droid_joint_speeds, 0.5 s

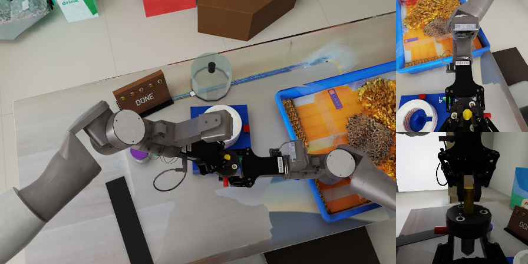R joints 21 67 -61 -98 56 -34 38, 357 -100 165, 29 96 1, 96 -29 0, 42. L joints -89 29 93 -93 -57 23 -52, 356 -103 245, -25 -72 -65, -95 33 0, 13. Camera 160 26 985, 34 -11 -93, -31 -95 0

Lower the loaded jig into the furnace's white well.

[-0.04, 0.11, 0.00, 0.01, 0.09, -0.09, 0.09, 0.29, 0.00, 0.00, 0.00, 0.00, 0.00, 0.00, 0.00, 1.00]
